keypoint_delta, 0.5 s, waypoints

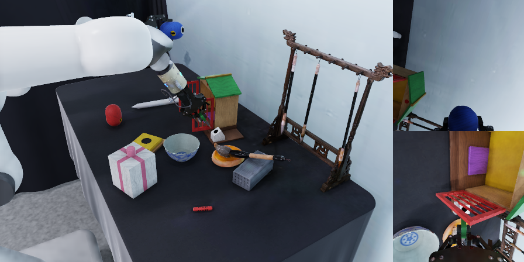R 17 512 891, 51 84 19, 79 -54 28, 9. L -94 287 1055, 93 12 36, -1 -94 34, 56. Camera 621, 0 54 84, 100 0 0

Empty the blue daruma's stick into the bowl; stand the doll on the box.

R511509495510495502495504497 L500500500500509496500490503
